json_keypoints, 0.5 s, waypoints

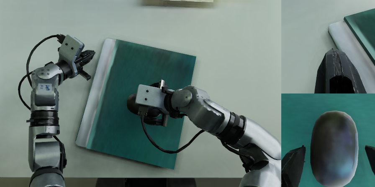R 255 -4 44, 9 57 -82, 99 -16 -1, 80. L 409 159 37, 64 -53 -55, -59 -80 8, 0. Camera 144 10 702, 21 0 -98, 1 -100 0
{"right": {"points": [244.7, -72.3, 142.1, 205.7, 3.9, 44.2, 304.2, -12.4, 43.3]}, "left": {"points": [332.2, 223.1, 103.4, 403.3, 151.1, 38.1, 415.2, 167.2, 36.4]}}

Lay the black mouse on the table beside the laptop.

{"right": {"points": [243.6, -69.9, 135.2, 211.1, 5.5, 37.9, 295.0, -8.3, 36.3]}, "left": {"points": [332.2, 223.6, 104.1, 402.5, 151.2, 38.3, 414.5, 167.1, 36.6]}}
